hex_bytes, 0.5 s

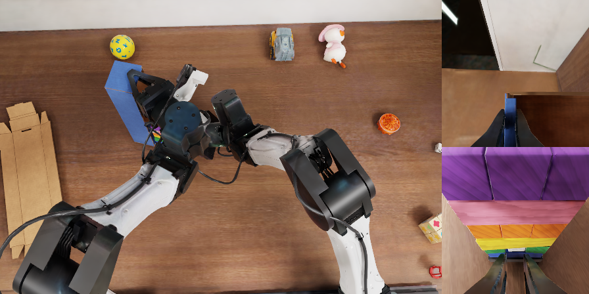R -97 869 371, -82 54 19, 22 -1 98, 16. L -164 623 388, -66 -1 75, 0 100 1, 8. Camera 896, 0 93 37, 100 0 0

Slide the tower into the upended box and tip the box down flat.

84580286E800800800D70800800800800800800FFF
